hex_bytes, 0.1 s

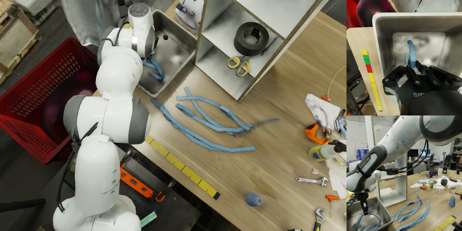R -109 1153 575, -1 100 -1, 63 1 77, 19. Camera 1320, 1 97 24, 100 -1 0

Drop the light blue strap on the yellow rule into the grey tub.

800800800800800800FEB
